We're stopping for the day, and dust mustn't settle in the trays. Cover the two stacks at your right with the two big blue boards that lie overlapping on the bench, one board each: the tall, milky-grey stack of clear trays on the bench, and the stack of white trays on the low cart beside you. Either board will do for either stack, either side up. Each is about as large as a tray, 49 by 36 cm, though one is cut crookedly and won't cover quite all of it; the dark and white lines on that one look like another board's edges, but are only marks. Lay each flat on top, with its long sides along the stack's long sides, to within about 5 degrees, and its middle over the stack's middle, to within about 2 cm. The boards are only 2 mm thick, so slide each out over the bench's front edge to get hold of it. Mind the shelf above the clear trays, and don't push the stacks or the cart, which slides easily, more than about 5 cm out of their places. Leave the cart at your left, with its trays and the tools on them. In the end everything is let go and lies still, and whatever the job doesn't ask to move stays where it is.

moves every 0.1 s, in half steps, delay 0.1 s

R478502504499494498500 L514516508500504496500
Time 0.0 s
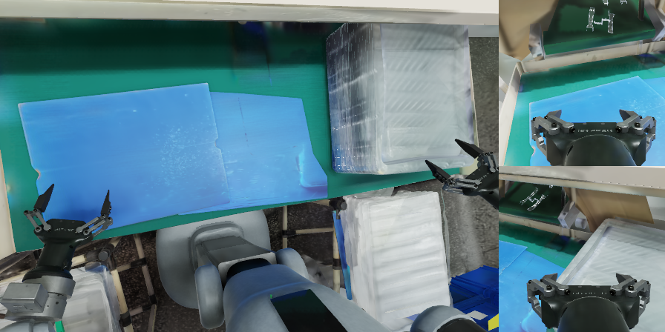C604 R646632261460559571588502548103e660595121 L449665243512558581599500485102e464620095

R458506507500490496500 L526532514500510489500
R413510513500478489500e531460525 L551560532498520484500e432512534
R379514520501468487500e546448543 L567580548498526477500e408524556
R362522520499462485500 L571572570497530480500
R364526519499464485500 L565556589497532486500
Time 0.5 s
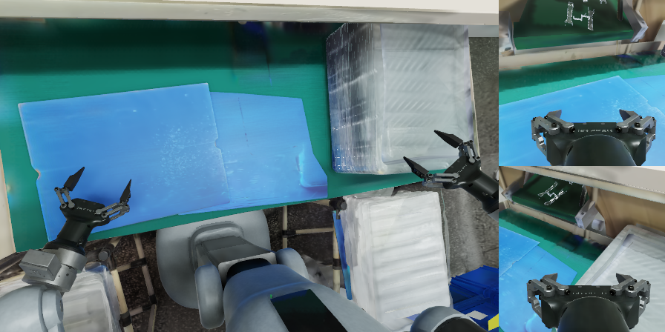C604 R628634265454561564578494562103e666589129 L462677251532555577594488469102e450624105

R369538521497462486500 L557538602497534493500
R374550522497458486500e567464633 L550536601496534495500e392526651
R386566526495456487500e561462657 L532534591491536504500e392496658
R392578525493456488500 L514538578488538513500
R403586532492462490500 L491534567485540523500
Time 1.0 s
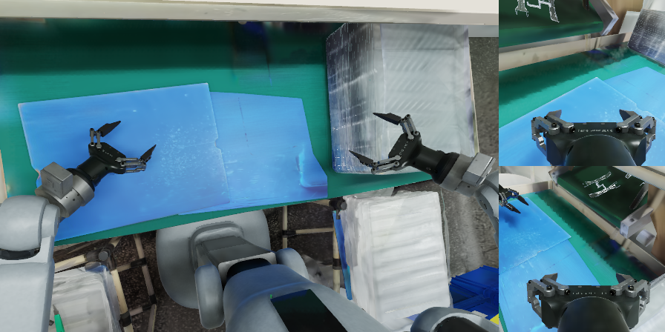C604 R599643271443568547554488583103e681583156 L476685273556556562580482444102e426632137

R406590535490466491500 L479536557481542529500
R417594540488476490500 L469532559481540530500
R421594545485482489500 L470534556481540530500e490472655
R425598545483486489500 L471530554483536530500e505474645
R429600550483488489500e430488672 L474526550485534527500
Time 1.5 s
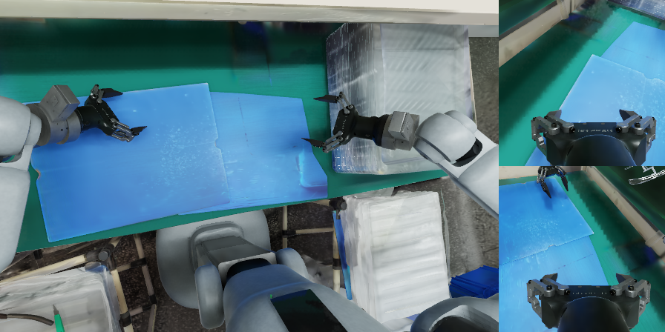C604 R576665281440576524529492595103e682579202 L473693288558577528556488418102e415626178

R432602551482490487500e412488663 L485520533487524518500
R436600556484490487500 L489512523493514511500
R439590553486492490500 L491510510496506506500
R444588544486492490500 L500502504e494482513
R462560536491494493500e414498577 Le489478504
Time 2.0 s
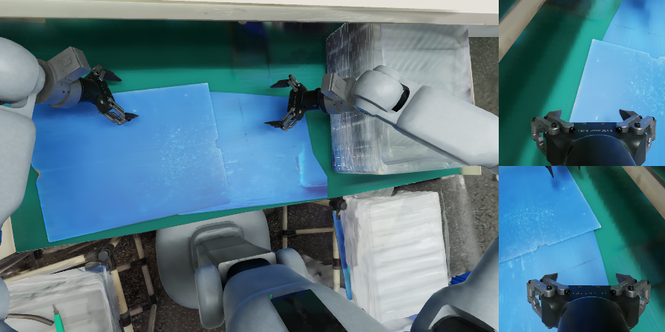C604 R556691294446584505518506598103e659581241 L470697296549586510541487410102e419622200

R476538526494498496500e434484552 L494502500
R497520516
R502508506
hold
hold
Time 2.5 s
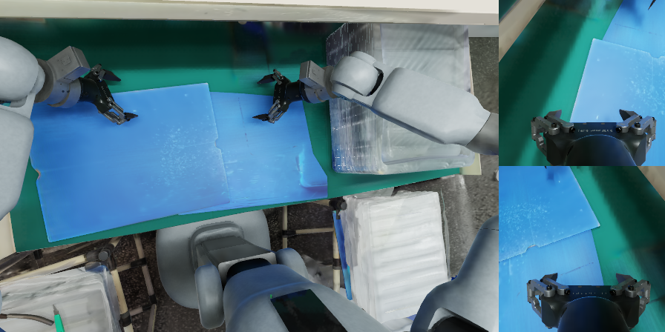C604 R551698297448585501517509598103e647581252 L469697296549587510541488410102e418620200

hold
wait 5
R501514502 L501514502
R501530502 L503530501
R502544499501498497500 L506544498
R504550499e473504519 L505550496
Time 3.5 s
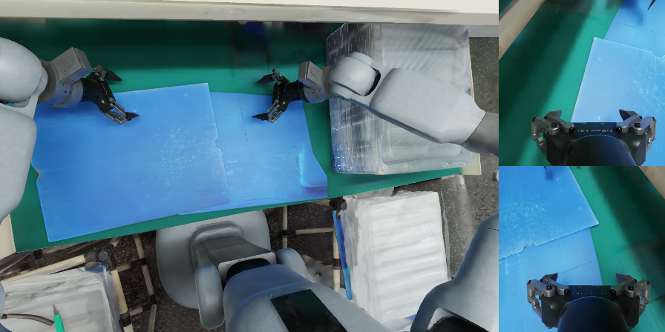C604 R551701298448585501517509598103e646582252 L470700296549586511541488410102e419621201

R502540499e471496519 L502542495
R506532498 L500534494
R503520501 L499524496e499496503
R499518498 L501518497e497494503
R499516498e481490511 L497512499
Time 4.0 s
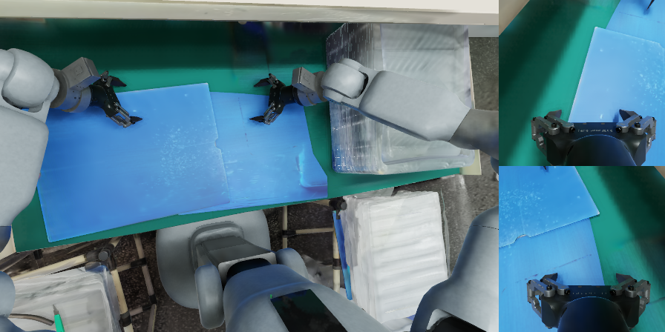C604 R552709298449586501516508598103e641583255 L471709296549586510541487410102e420623201

R499512498e477484513 L495512498
R502508495 L497512493
R505508490 L497514486
R504508475 L500514472
R505506462e500482500 L504512458
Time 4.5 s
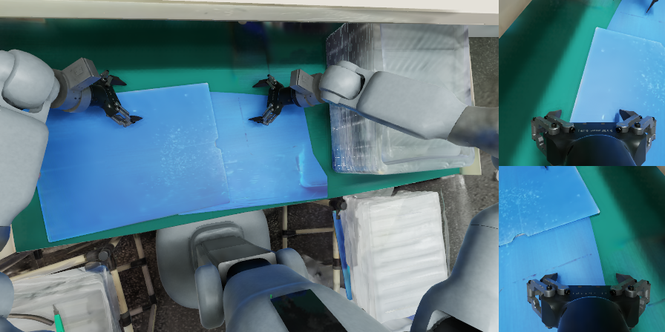C604 R551711298448586502516508598103e639582257 L471709296550586512541489409102e420623201

R505506445e502476499 L507512444
R507508438 L510512436
R505506432 L513512431
R506506431 L515512430
R506506442 L515512430
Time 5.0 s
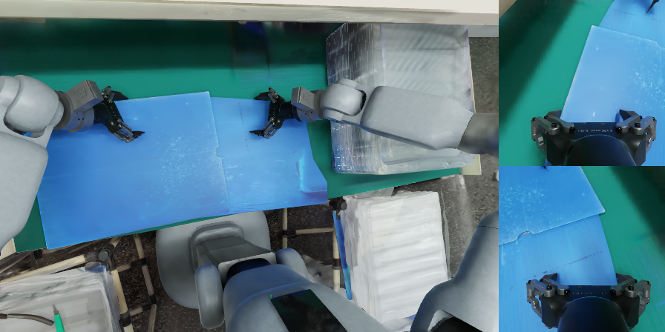C604 R552711287448586503517507598103e641578255 L472709285549586513542489410102e415621191

R505506456 L512512429
R505506473e491488505 L511512443
R504506482e484486508 L508512454
R504488494 L505512468
R503468501 L502512478
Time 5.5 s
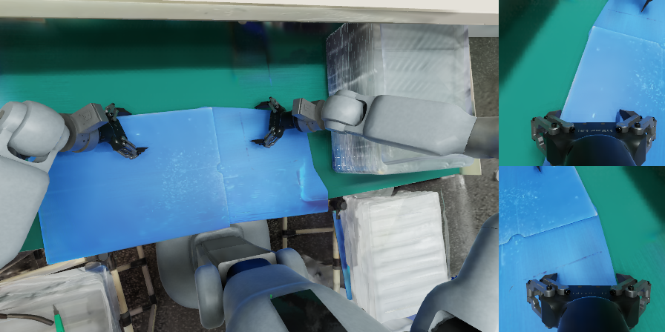C604 R553710281448586502517508598103e642575255 L474709276549586513541490410102e412618184

R498474505 L500492489
R496490501 L500474494
R498500494 L499478498
R499500496 L501488502
hold
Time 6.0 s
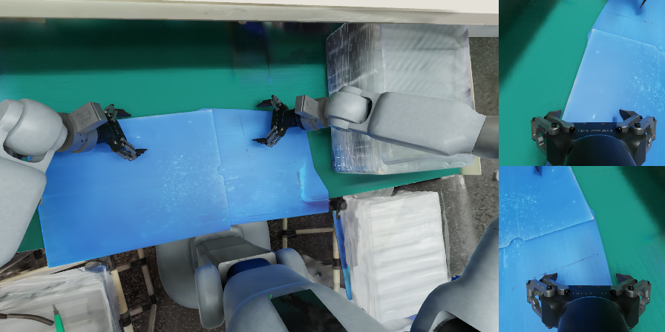C604 R553707282449586501516508598103e643572254 L474706275549587511541488410102e411617183

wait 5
R500484489498508507500 L514494493498494488500
R501470480498518511500 L529486487498488477500
R504440460495534521500 L550480473494476462500
R502414442494544530500 L573468462490468446500
R504404430492548535500 L573468449490466440500
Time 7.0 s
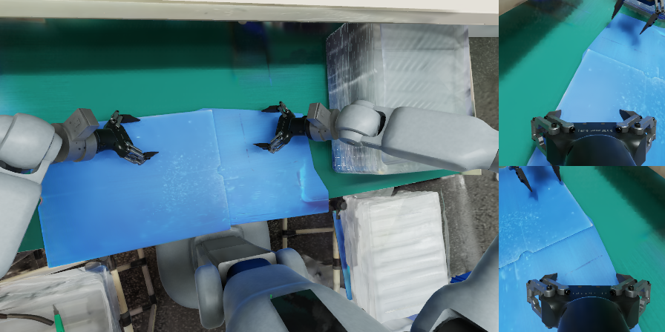C604 R553701278443581507529512595103e652572248 L481702272563577514547477415102e410618178

R502404425492550535500 L568466447490464440500
R507416421488550532500 L548470435490460444493
R507426416485548533500 L535468427490458446493
R514444418480548533491e562532353 L513470410489456447485
R522462415476546533491 L500468402487454449489
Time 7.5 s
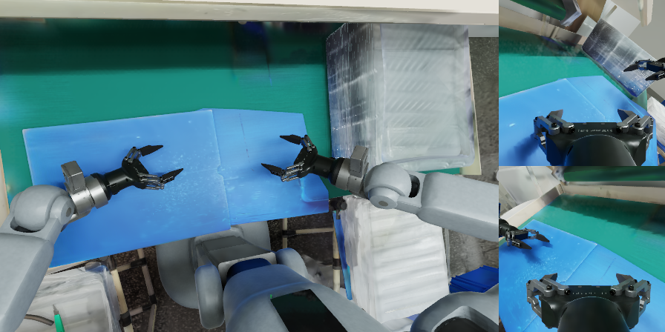C604 R556677260429562533563535569102e678575212 L497690256586531541551439439095e410615154

R527484413473544529484 L478472389486450452481
R531500412468544529489 L469468383486448452486e524460388
R537518405464542530481 L465474378485448454479e543472375
R543534405460540530486 L463470384487446454486
R549548403457540527479 L465484389486444456483
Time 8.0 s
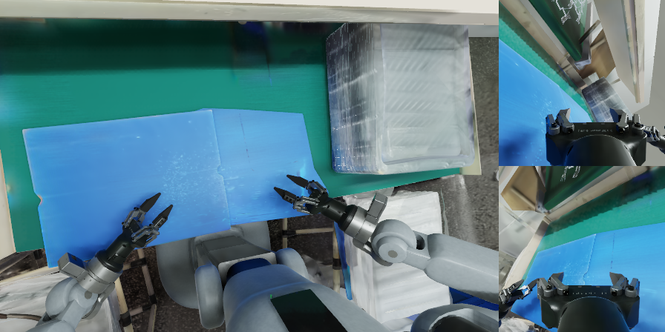C604 R562674240428553546569565533083e684580181 L491682231568504573541415467071e414605130

R550552406459538526485e483502370 L469500394485442459489
R550556405462536529480e476508368 L477520400484440463489
R551556415467538532486 L479540405482438468494e635506388
R548566418481532535487 L486560411479436474500e654512398
R546572423495528538493 L490572416478434474500
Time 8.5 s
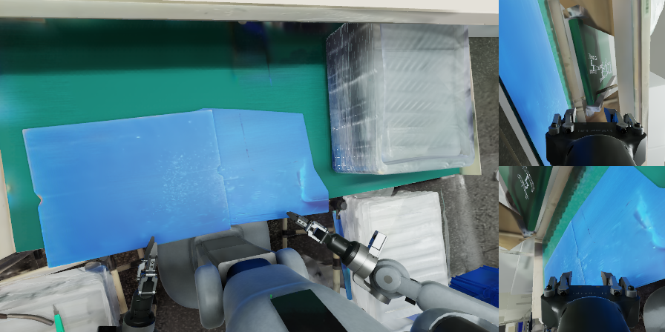C604 R573685215429546553545588484051e679582153 L483684204514499599515401497051e442605099

R542578435508522538500 L495574425479438478500
R537576445516518537500 L499572430480442480500
R529564464511514524500 L500554449486460486500
R519550476505510513500 L503534467491476493500
R507520491504504505500 L499518485495490498500
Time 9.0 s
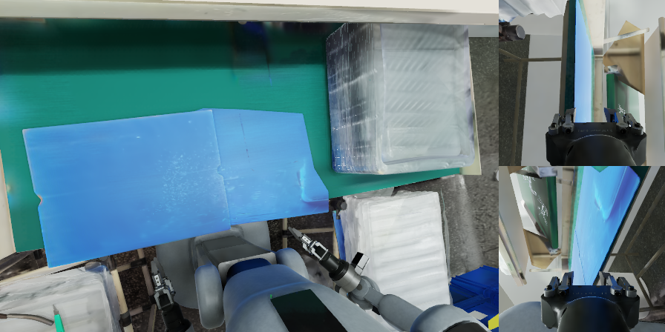C604 R581698202428519567513598487046e667602133 L481699188468515594494401514051e473608087

R502512495 L502506495
R501504497 L501504497
L501504497
L501504497
L501504497
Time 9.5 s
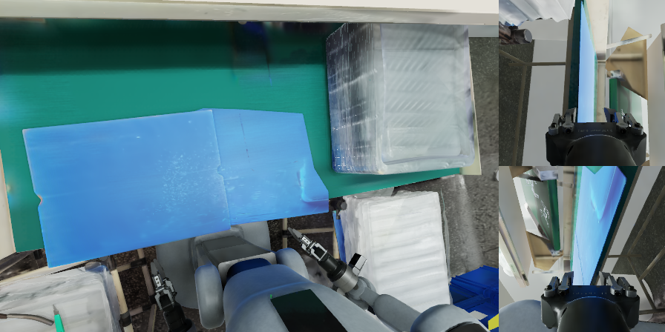C604 R582700201429517568512599488046e665606132 L481700187466517592493401515051e476609087

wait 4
R496510506501498502500 L500510504503500501500
R490520512504498505500 L498518511505500502500
R482530522507500506500 L493530522508498504500
R476540526507500506500 L488538526510498503500
R471530532504500505492 L487530533507500502488e491550527
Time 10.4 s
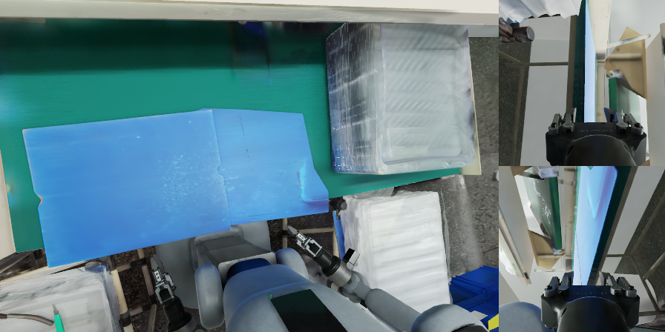C604 R579705204428513568509599491046e662612132 L480705190465513593495401512051e477615090

R470518535501500504492 L485518533503500503488e478534521
R467508532501500502487 L488506537501500502483
R467504532500500500491 L488502537500500500489
R476498522501500502464 L492496529502500499462
R484496514501500502468 L494496519502500499466
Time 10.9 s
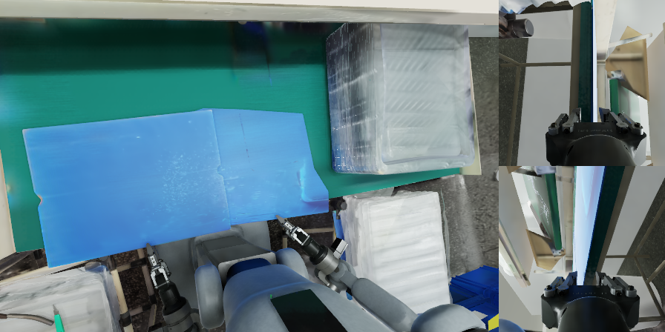C604 R572709211428511568508599492033e657621133 L477709197465511593496401510033e475622094

R489500506500500500480 L495498510502500499478
R493504505 L496504506
R496504500 L497504503e487504505
R497504499 L498504501e487502505
R499504498 L499494503500500500496
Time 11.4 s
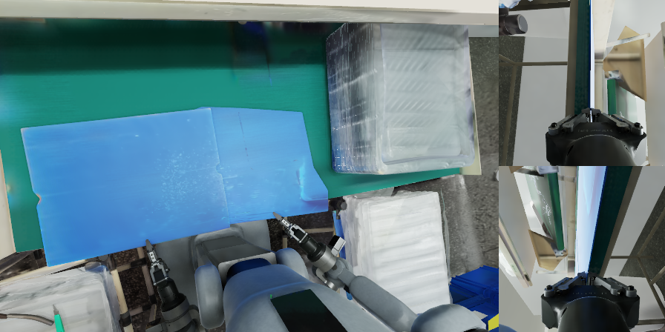C604 R570708213428509568507600493005e657623133 L476708200465509593496400508004e473623095

R499504498 L500484504503500501496
R499504498 L499460509507500502496
R499504498 L500440513510500505497
R501504497 L500424523510500505497
R501504497 L499414530510500503498
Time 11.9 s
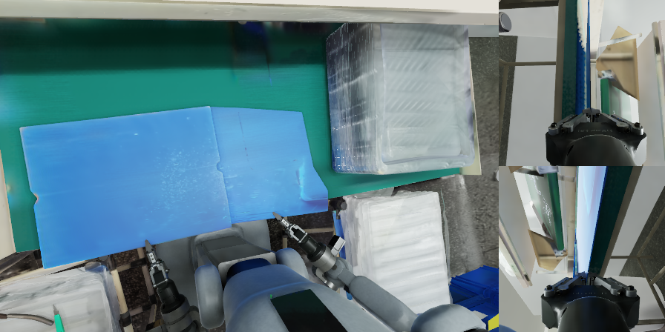C604 R570708214428510568507600493005e657623133 L476700202465505593498400505002e471621094

R501504497 L499410532509500501498
L499414532507500502498e503462480
L501436525e513470482
L496454517
L498476507
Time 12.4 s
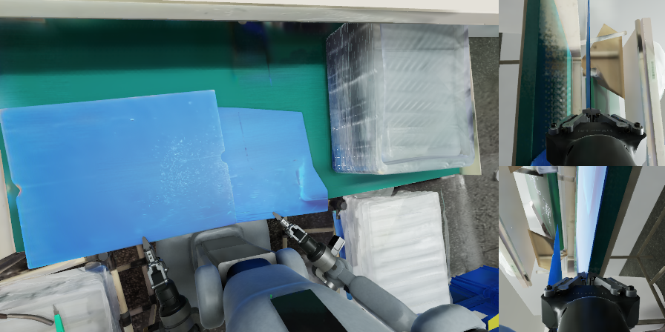C604 R570708214428510568507600493006e656623133 L476684208465501594500400501002e470613090

L500486504
L499494503
L499494503
L501494502
L501494502
L499494503
L498496501
hold
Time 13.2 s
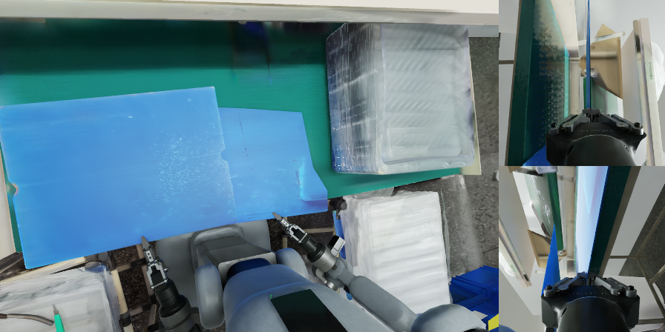C604 R570708213428510568507599493006e656623133 L476681209465500594500400500002e470612090

hold
hold
L499488509502502499498
L496476518502506499498
L491448544500512500498
L486426561500518500498e452458499
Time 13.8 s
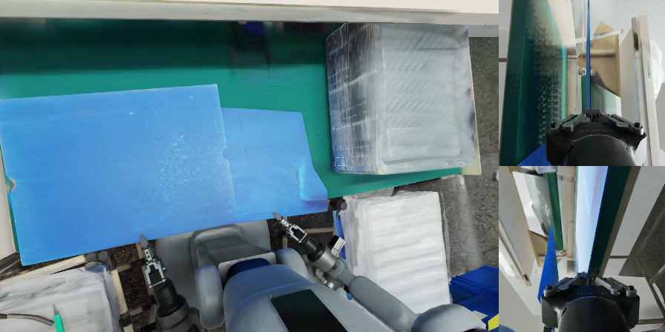C604 R570708213428510568507599493006e656623133 L476678212468500595500400500002e466610090

L485402574504520499498e451450499
L484398578502522499498
L497402578504526499498
L508412574504526499498e437466521
L525432566502528499498e447476524
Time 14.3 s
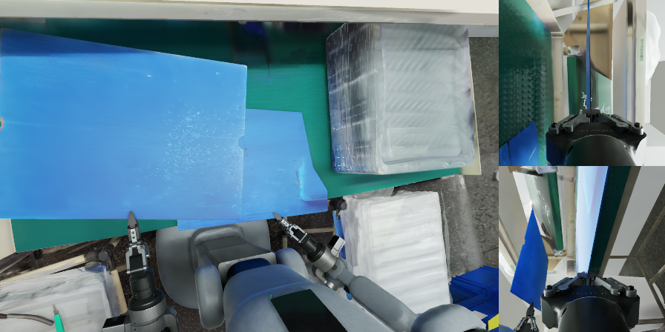C604 R570708213428510568507599493006e656623133 L473657230488500599499400500002e448600094

L536442561502532499498
L554460552502536499498
L565470548502538499498
L573482545500538500498
L578484543503538501498e455532551
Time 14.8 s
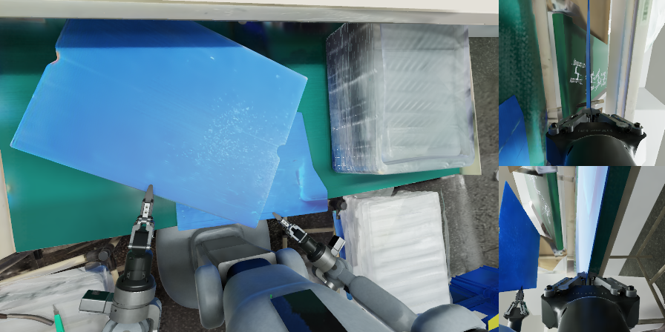C604 R570708213428510568507599493006e656623133 L484647242516500599499400500002e433597102

L580488543502538499498e461540555
L578490543501540502498
L580494543501538502498
L580494543500536500498
L582496542500534500498
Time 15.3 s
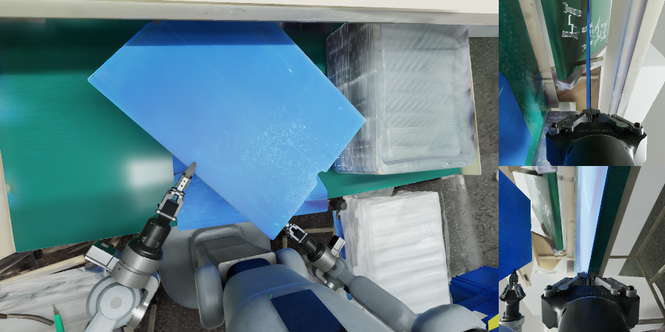C604 R570708213428510568507599493006e656623133 L508643254553500585499400500002e421608121

L584494543500534500498e499580573
L589496544500530500498e516592571
L588494546502526499498
L594496546500526500498
L597498547500526500498
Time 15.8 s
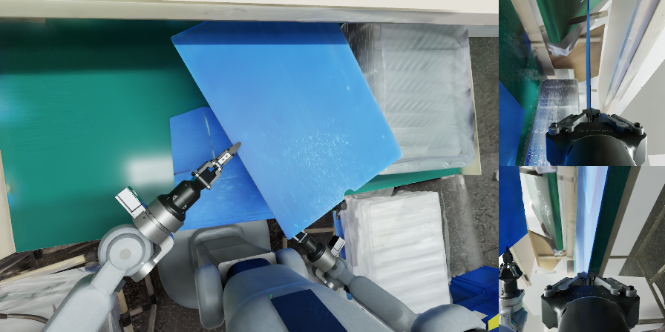C604 R570708213428510568507599493006e656623133 L529642263574500567500400500002e421627139

L600498546499524498498
L601500548499520498498e565582595
L606500548499518498498e572572597
L610500549500518500498
L612504548500516500498
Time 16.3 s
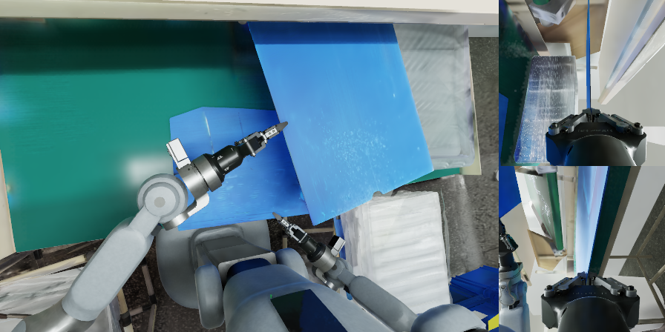C604 R570708213428510568507599493006e656623133 L555641275586499551499400500002e435648163

L614506547500514500498
L618508548498514501498
L616508548498512501498
L616508548498512501498e572498606
L618510548498514501498e568486609
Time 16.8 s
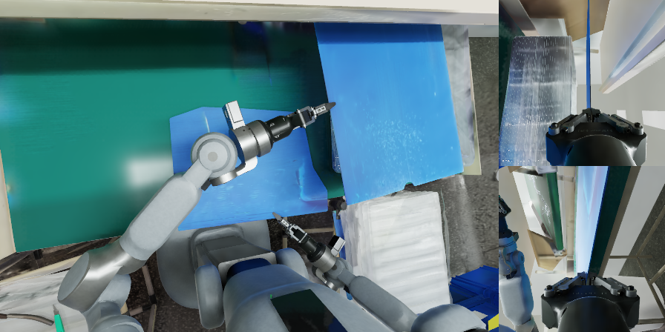C604 R570708213428510568507599493006e656623133 L588641287592499538499400500002e459657191

L617508550500512500498
L618510548498512501498
L606512544496512501498e572464590
L593510542498510501498e558454587
L561512533
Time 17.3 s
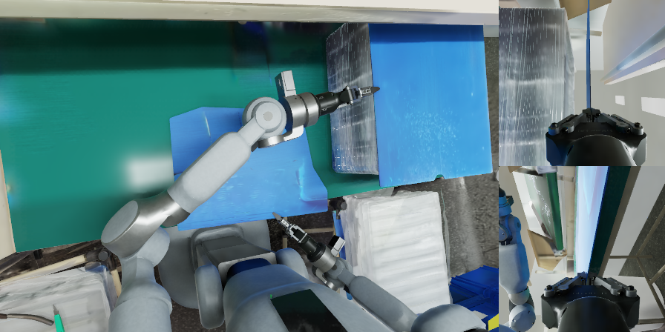C604 R570708213428510568507599493006e656623133 L617641298596498527498400500002e477652214

L541512519499502503498
L519508510e505480526
L508500504e494484519
hold
hold
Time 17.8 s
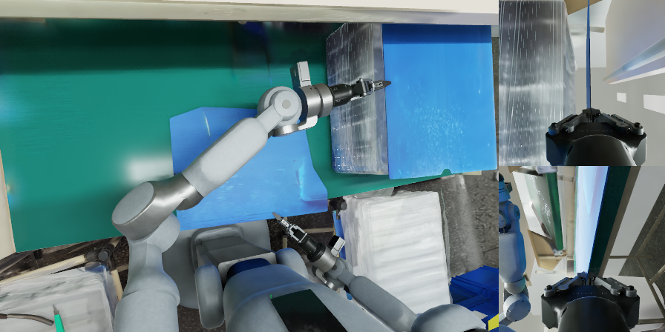C604 R570708213428510568507599493006e656623133 L624642301597499525499400500002e482647222

hold
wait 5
L502510499
L501520497499502503498
L502532495e485484518
L504538492497502503498e482480522
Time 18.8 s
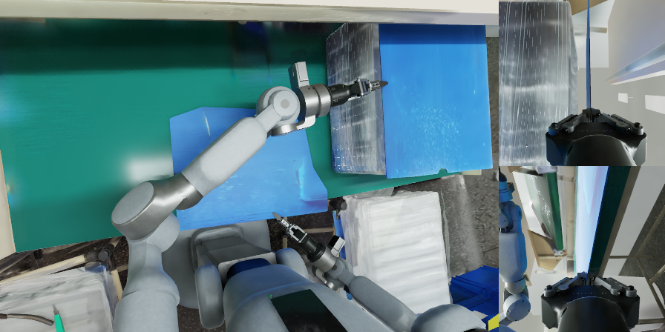C604 R570708213428510568507599493006e656623133 L624645301597500525500400501002e482647223

L499540498
L500530500
L500518500
L502512495e488480519
L502506495e486480520
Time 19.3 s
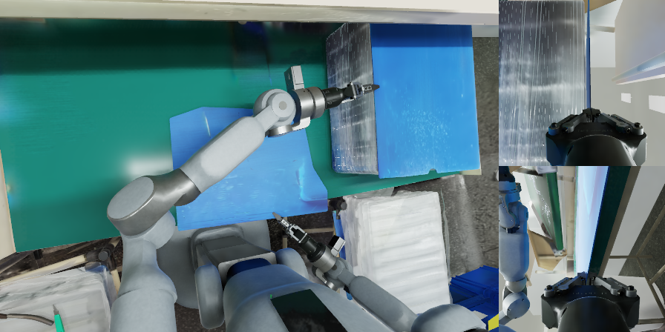C604 R570708213428510568507599493006e656623133 L625652301597502525501400502002e480644226

L498504501
L498502501
hold
hold
L500500500496500517514
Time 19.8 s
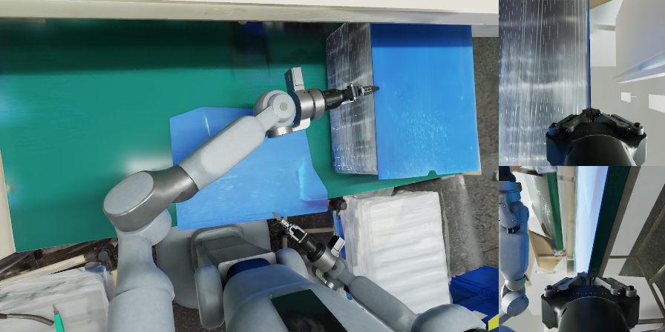C604 R570708213428510568507599493006e656623133 L625653301597502525502400502002e478641228

L500502500491500533510
L501488497492502537516
L500492496492502537511
L500494496491502540512e505442547
L502496495489502540507e516434554
